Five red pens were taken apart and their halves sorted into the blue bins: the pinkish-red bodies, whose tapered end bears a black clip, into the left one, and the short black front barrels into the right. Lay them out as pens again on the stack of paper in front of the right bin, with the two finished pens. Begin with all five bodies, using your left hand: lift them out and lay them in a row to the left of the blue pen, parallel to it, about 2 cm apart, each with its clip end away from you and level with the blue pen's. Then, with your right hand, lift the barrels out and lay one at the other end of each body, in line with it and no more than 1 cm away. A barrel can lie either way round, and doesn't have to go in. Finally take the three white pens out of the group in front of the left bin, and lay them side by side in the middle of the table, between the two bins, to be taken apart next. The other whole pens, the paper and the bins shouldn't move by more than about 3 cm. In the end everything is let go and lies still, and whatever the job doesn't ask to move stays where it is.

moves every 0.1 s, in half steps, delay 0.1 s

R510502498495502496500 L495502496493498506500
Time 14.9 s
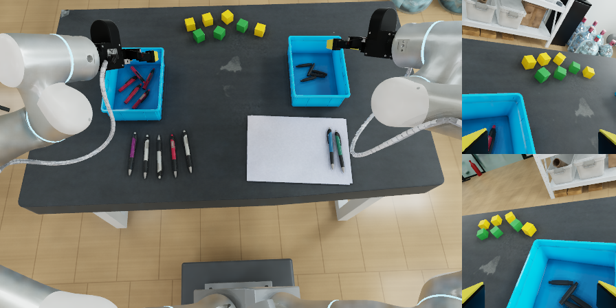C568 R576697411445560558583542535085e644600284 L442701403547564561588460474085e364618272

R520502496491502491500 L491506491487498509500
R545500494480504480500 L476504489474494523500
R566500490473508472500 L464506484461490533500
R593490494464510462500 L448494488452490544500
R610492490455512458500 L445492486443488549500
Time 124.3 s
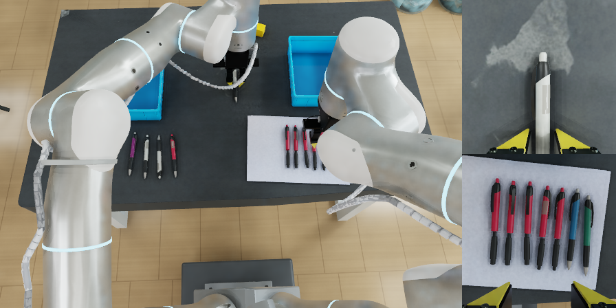C568 R563711341500600500600500505044e602575252 L506742408500600499600500505015e437633316

L497476501
L489458491
L480446480
L452448446
L427460414
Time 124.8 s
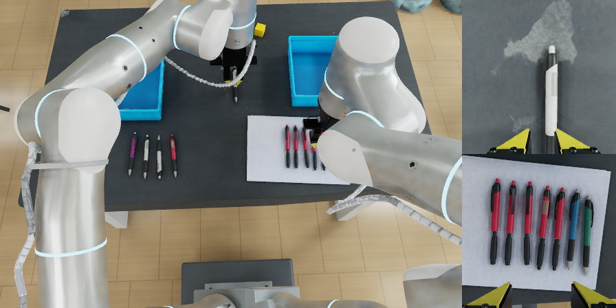C568 R563711341500600500600500505044e602575252 L503734403501600500600499505015e430625311

L404472387497498501508
L397476377497496501508
L397476377499496502505
L398476375
L401476374
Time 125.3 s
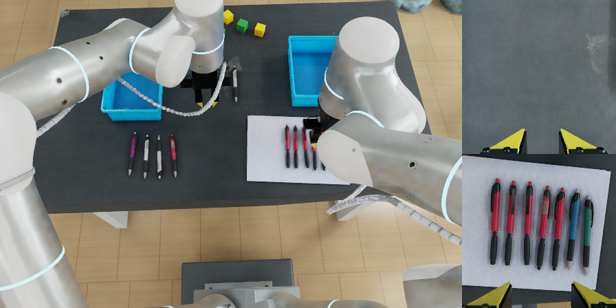C568 R563711341500600500600500505044e602575252 L481729376500600500600500507022e409608294

L400476376498496499500
L402476377
L401476379500496500500
L413478391
L426480405
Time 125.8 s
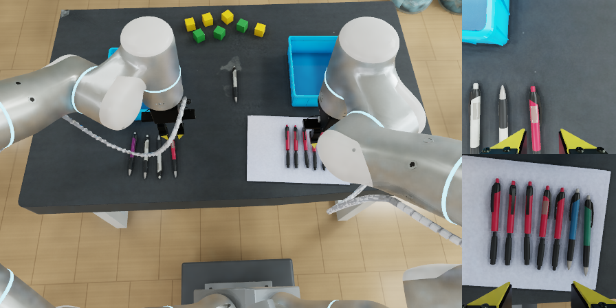C568 R563711341500600500600500505044e602575252 L458725348500600499600500509022e390598272

L450486436
L466490458
L484494482
L494496493
hold
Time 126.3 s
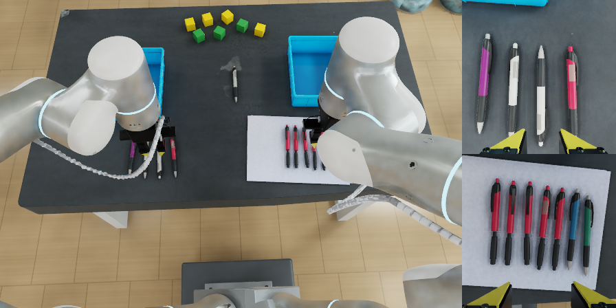C568 R563711341500600500600500505044e602575252 L451723339500600499600500510022e383596260

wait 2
L497510507
L495522515
L494554524
L492580527
L492586512
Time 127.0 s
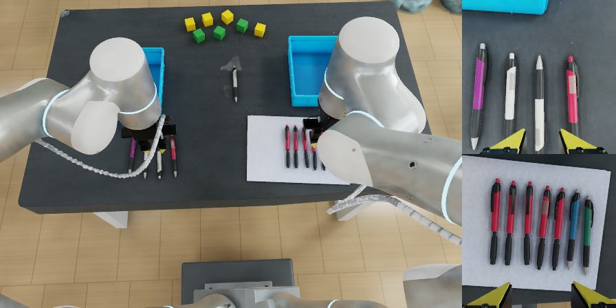C568 R563711341500600500600500505044e602575252 L451728343501600501600499509022e384597264

L494576499
L497554497
L497538497
L498524499
L498516499
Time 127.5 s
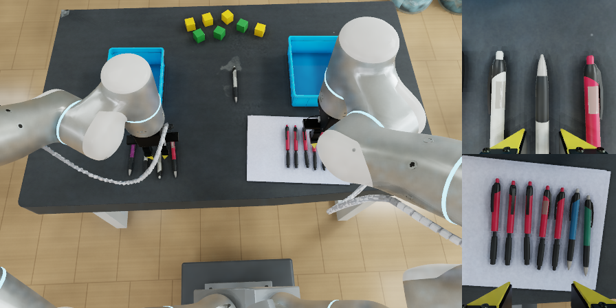C568 R563711341500600500600500505044e602575252 L450741344500600500600500509022e386601274

L497508501500498500478
L499506502500498500478
L500504500500500500490
L498504499500500500491
L498504499500500500491
L498504499
L498504499
L498504499
L498504499
L498504499
L498504499
L498504499
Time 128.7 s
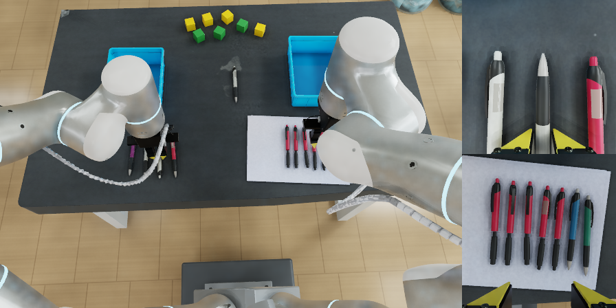C568 R563711341500600500600500505044e602575252 L450742344500600500600499510010e386601274

L498504499
L499504497
L499504497
L498498499
L498492499
L500472500
L503454503
L523444532502500496491
L540442557502502495491
L565460595504502491491
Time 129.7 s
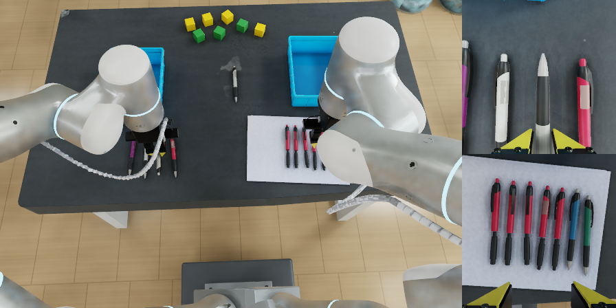C568 R563711341500600500600500505044e602575252 L451735346501600498600499510010e387600273

L584480615505502489491
L592498623503504488491
L593506621501504487491
L592506623501502487491
L591506624501502487491
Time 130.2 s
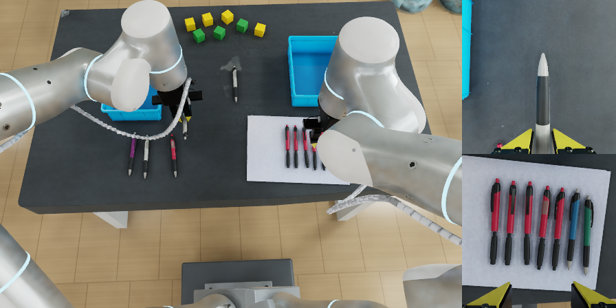C568 R563711341500600500600500505044e602575252 L473731375512599501599488507010e398609291

L593506625502504486491
L595506626502504486491
L588516612502502490491
L582524601501500492491
L564540566501500494491
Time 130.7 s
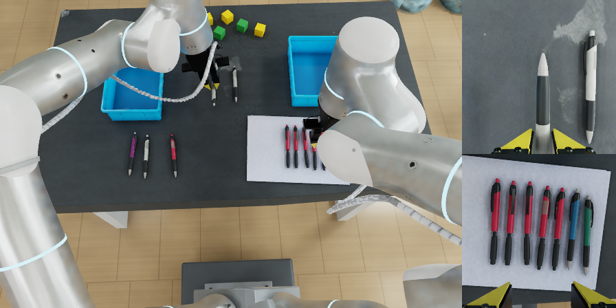C568 R563711341500600500600500505044e602575252 L493732402522598501597478505010e411623308

L545550542
L526546516
L515536505
L508522501
L504514502
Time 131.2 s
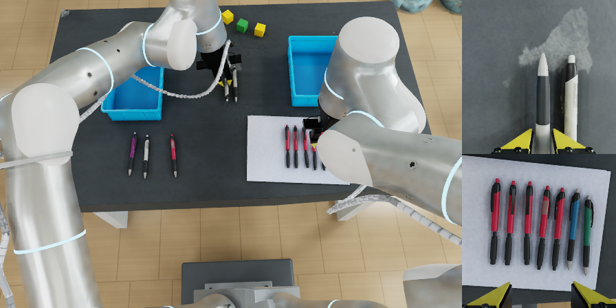C568 R563711341500600500600500505044e602575252 L499740407523597502597477505010e418631314

L504508502
L502504501
hold
hold
hold
L499500502501500498514
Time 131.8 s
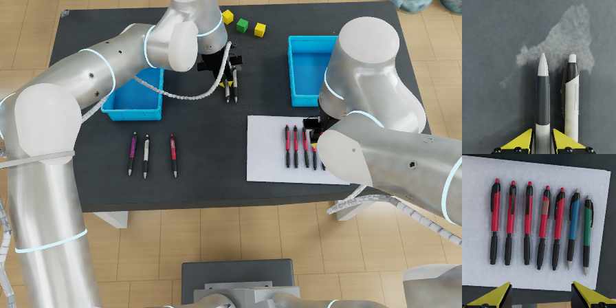C568 R563711341500600500600500505044e602575252 L500742407524597502597476505010e418632315

L500500500501500498505
hold
hold
hold
hold
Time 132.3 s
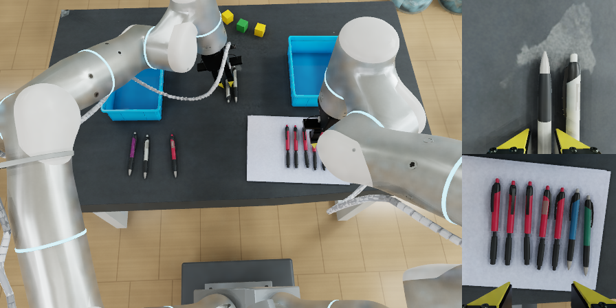C568 R563711341500600500600500505044e602575252 L500742407524597502597476505015e417632315

hold
L500498500
L499496497
L496488498
L496482500
L489466495
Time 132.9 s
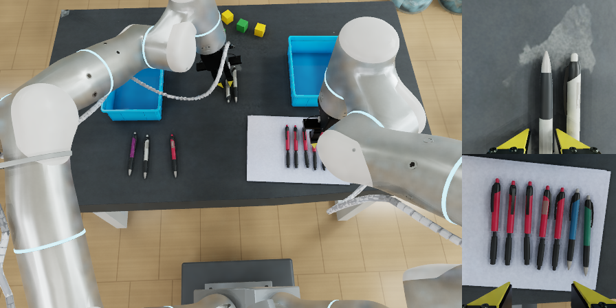C568 R563711341500600500600500505044e602575252 L499740407524597502597476505015e416630313

L484456491499500502500
L462454463500500504500
L442458439502500505500
L418472408499502508508
L409478395498500510508
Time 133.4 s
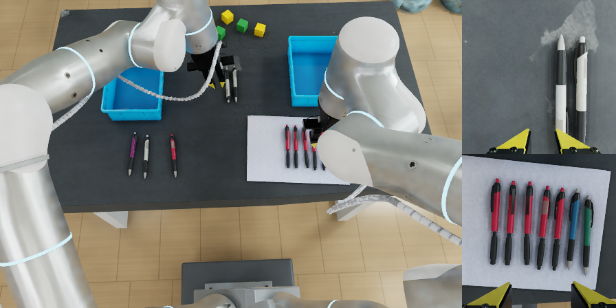C568 R563711341500600500600500505044e602575252 L489732396521598501598479504018e408620305

L407480390500500511505
L410478389499500513500
L410478389499500513500
L411478390499500513500
L411480390500500511500
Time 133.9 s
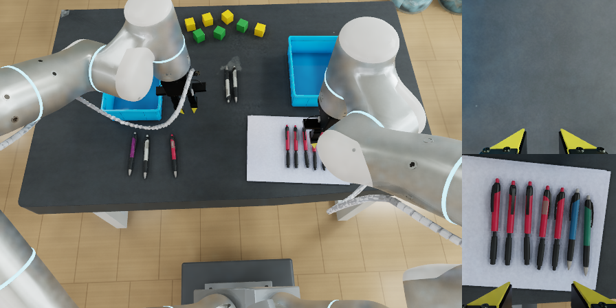C568 R563711341500600500600500505044e602575252 L469729373511599501599489504022e395607288

L411480390500500511500
L411480392498498510500
L414478393499500508500
L427480410499500506500
L437482421500498504500
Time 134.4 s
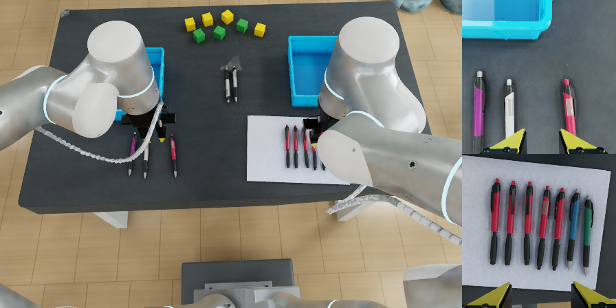C568 R563711341500600500600500505044e602575252 L447725346502600500600498504022e383598265

L458488448
L472492465
L488496483
L495498491
hold
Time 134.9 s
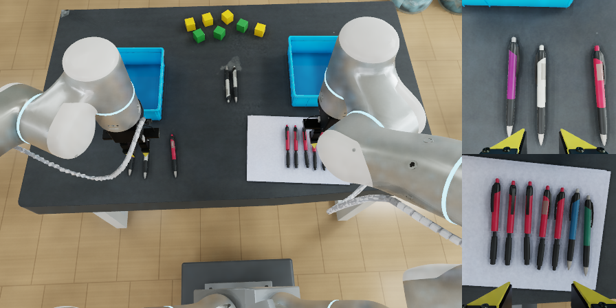C568 R563711341500600500600500505044e602575252 L441723339501600500600499505022e378596254

hold
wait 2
L499512508
L499522517
L496554524
L494580528
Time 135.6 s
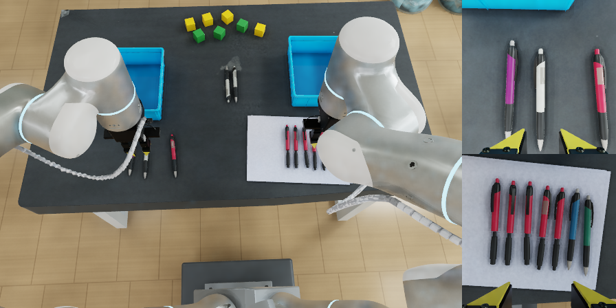C568 R563711341500600500600500505044e602575252 L441725341501600501600498505022e378597256

L494586513
L496576500
L499554497
L497540497
L499524497
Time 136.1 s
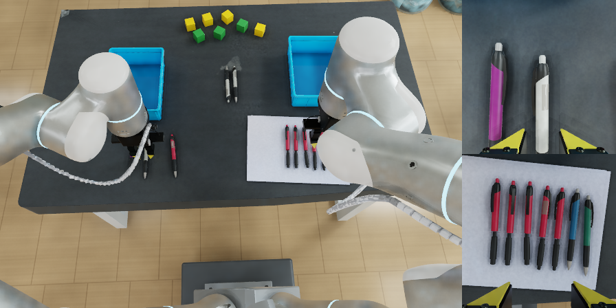C568 R563711341500600500600500505044e602575252 L441740344501600500600499504022e381601268

L498516499
L500508500499500502478
L500506500499500502478
L500504500500500500490
L500502500500500500491
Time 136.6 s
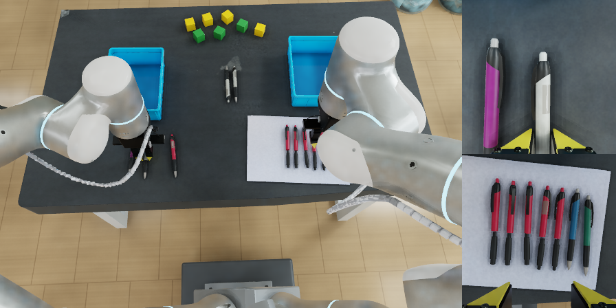C568 R563711341500600500600500505044e602575252 L440743344501600500600499505010e381601270

L500502500500500500491
hold
L498496499
L498490499
L500470500
L503452503
L508420512
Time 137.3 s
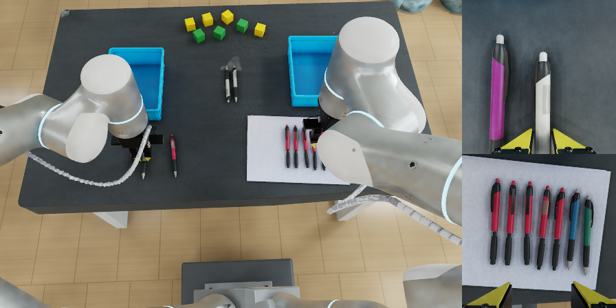C568 R563711341500600500600500505044e602575252 L440740343500600499600500505010e381601268

L511398518502500495491
L537400558506500492491
L556416589507498490491
L580452610505502489491
L590480622502502490491
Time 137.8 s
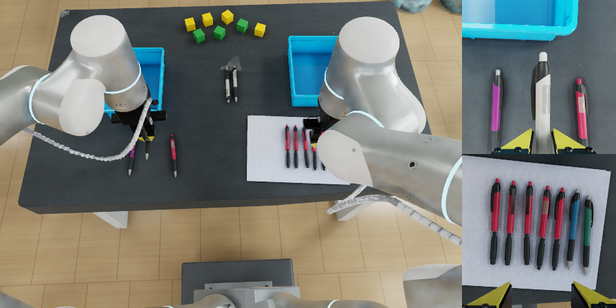C568 R563711341500600500600500505044e602575252 L449720356507600500600493505010e384600268

L594502623500502489491
L594512623500502489491
L592518623500500489491
L594520623501500487491
L595528620501500487491
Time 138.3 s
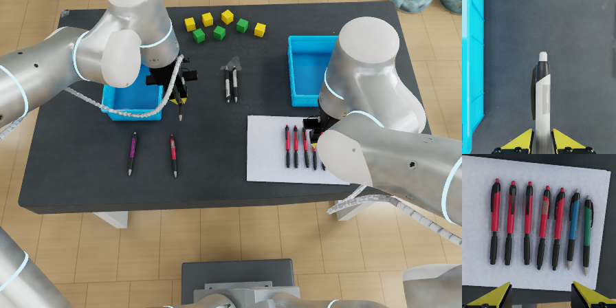C568 R563711341500600500600500505044e602575252 L471721385517599500599483505010e397609291

L596538618500500489491
L588556597500500491491
L582570581501500494491
L557574548
L541568525500500496491
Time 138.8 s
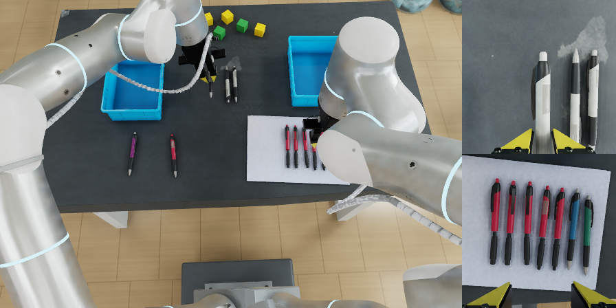C568 R563711341500600500600500505044e602575252 L490734406523597501597477505010e410625309

L525550509
L512536503
L507518503
L505510502
L503504503
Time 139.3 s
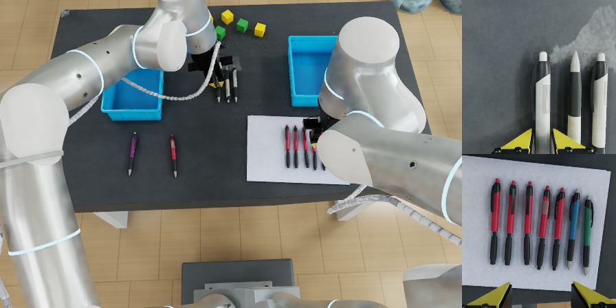C568 R563711341500600500600500505044e602575252 L493742407524597501597476505010e413631313

hold
hold
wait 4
L500500500500500500514
L500500500500500500505
hold
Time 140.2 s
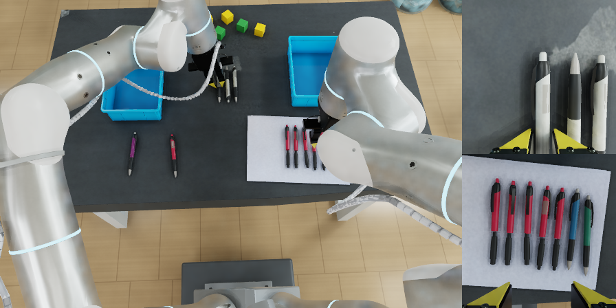C568 R563711341500600500600500505044e602575252 L493742407524597501597476505015e414632314

hold
hold
hold
hold
L499496497
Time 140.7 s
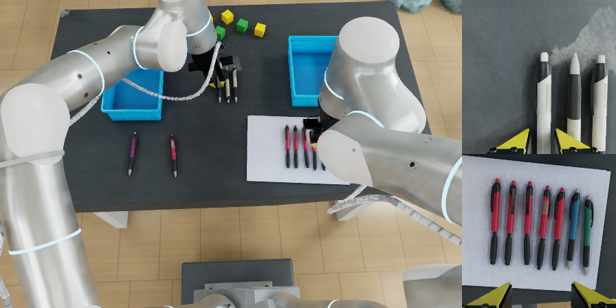C568 R563711341500600500600500505044e602575252 L493742407524597501597476505015e413631313

L499494497
L496486498
L494476499
L489454500500500504500
L486436498500500509500
L483402490503500519500
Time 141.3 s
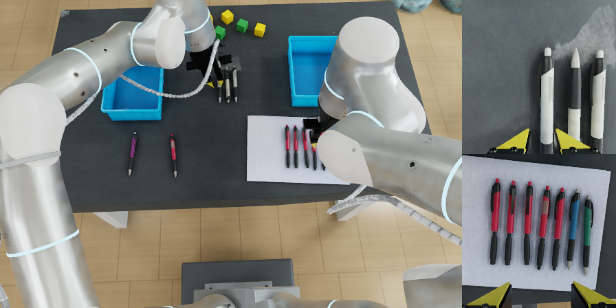C568 R563711341500600500600500505044e602575252 L491736405522598499598479505015e414626311

L480378482503502528500
L493376473506502527525
L505386465505502522525
L506426463502502514515
L505456474502500510500
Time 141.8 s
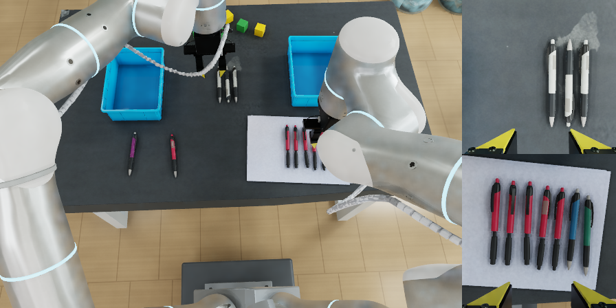C568 R563711341500600500600500505044e602575252 L489714398504600499600496505039e420613303

L498484486
L498494495
L496498498
L496498500
hold
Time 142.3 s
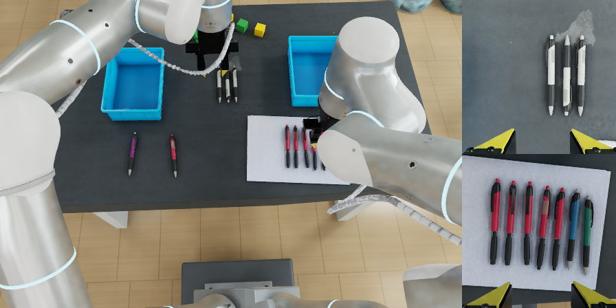C568 R563711341500600500600500505044e602575252 L490711396500600500600500505040e421610300

hold
hold
hold
hold
hold
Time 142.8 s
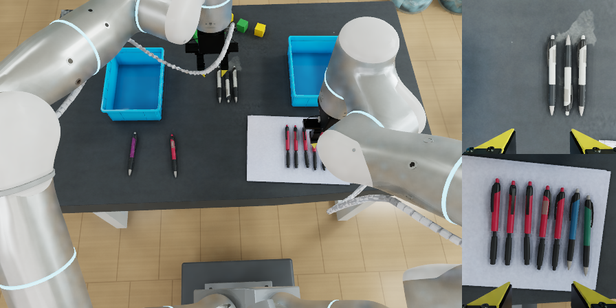C568 R563711341500600500600500505044e602575252 L489711396500600500600500505040e421610300

hold
hold
hold
hold
hold
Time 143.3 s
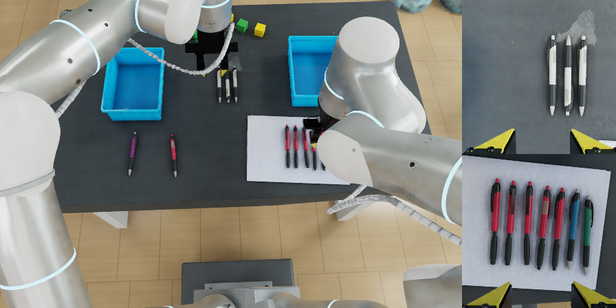C568 R563711341500600500600500505044e602575252 L489711396500600500600500505040e421610300

done
